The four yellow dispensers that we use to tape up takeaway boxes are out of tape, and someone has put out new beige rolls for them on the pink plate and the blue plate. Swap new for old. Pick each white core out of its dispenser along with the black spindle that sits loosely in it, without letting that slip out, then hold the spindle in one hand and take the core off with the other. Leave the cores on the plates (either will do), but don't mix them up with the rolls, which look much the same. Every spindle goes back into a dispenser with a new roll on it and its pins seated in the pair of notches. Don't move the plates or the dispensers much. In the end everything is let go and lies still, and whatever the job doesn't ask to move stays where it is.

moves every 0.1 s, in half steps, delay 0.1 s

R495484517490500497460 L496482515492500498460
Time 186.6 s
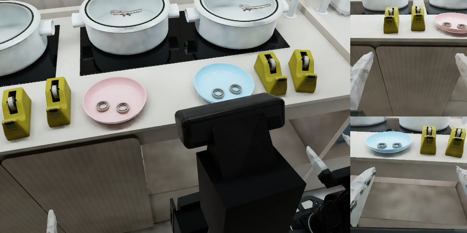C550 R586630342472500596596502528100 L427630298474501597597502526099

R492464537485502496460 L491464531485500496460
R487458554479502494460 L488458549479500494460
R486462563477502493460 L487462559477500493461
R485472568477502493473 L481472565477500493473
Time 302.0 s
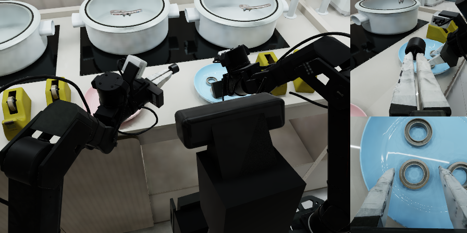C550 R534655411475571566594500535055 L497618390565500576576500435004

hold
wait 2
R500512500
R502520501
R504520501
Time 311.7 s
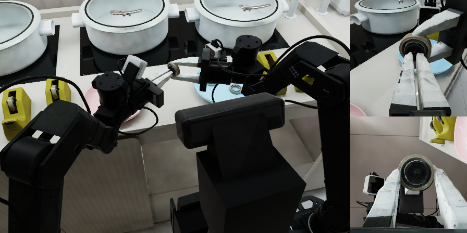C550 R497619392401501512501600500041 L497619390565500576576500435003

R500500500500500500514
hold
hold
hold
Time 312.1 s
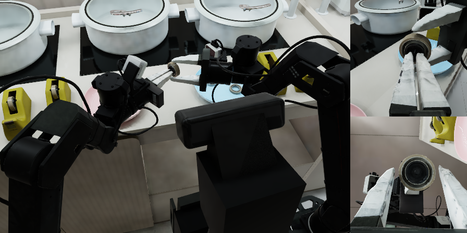C550 R497619392401501512501600500055 L497619390565500576576500435003

hold
R504500499509502490500
R511500497518502480500
R514494494522502475500
R514488496524502476500
R514488496522502473500
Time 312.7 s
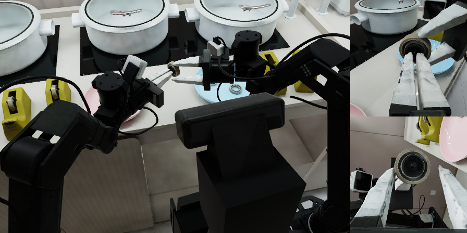C550 R500620391402515515517597515055 L497619390565500576576500435003

R514490496522504473500
R512486493524502474500
R511484491524502474500
R510484493522502473500
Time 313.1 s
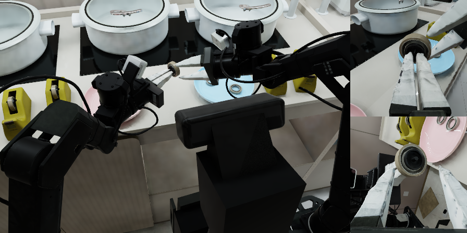C550 R503619391407530520535589529055 L497619390565500576576500435003

R509484492522502473500
R507484491524502474500
R505484489525500472500
R503484488525500472472
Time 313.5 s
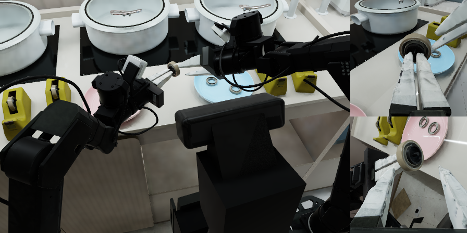C550 R505617390415544529552574542055 L497619390565500576576500435003

R501482490524500474472
R499484487524500474483
R497486489524502474500
R495488488522500473500
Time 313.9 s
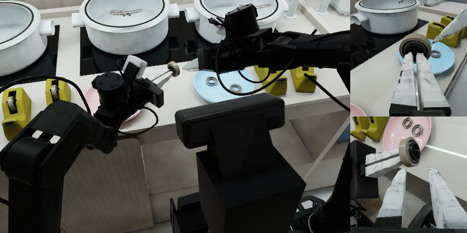C550 R506615388427555540568550554028 L497619390565500576576500435003

R493490488522500473500
R491492489524500474500
R489496488524500474500
R486500492523500471500
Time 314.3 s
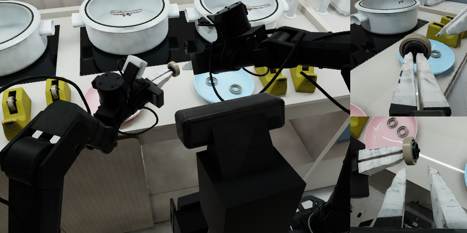C550 R506613387438560550575529559028 L497619390565500576576500435003

R483508493523500471500
R480510496520500474500
R482510497517500478500
R488508499508500488500
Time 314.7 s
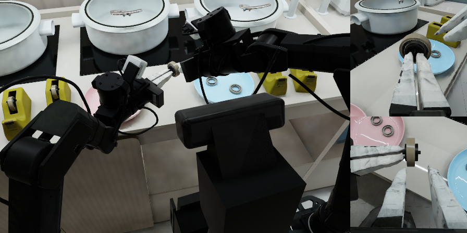C550 R504613387450562561579504561028 L497619390565500576576500435003

R492506498
hold
hold
hold
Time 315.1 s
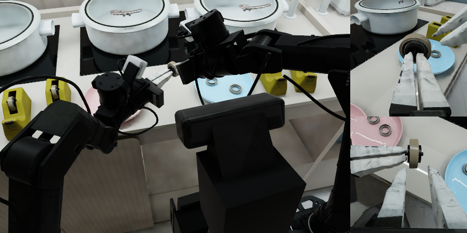C550 R503614387452562562579500561028 L497619390565500576576500435003

R500504500
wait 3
R496504505
R493506510
R492508514
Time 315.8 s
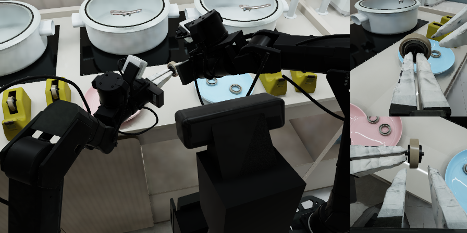C550 R502614387452562562579500561028 L497619390565500576576500435003

R495504509
R497504510
R495504511
R492508512
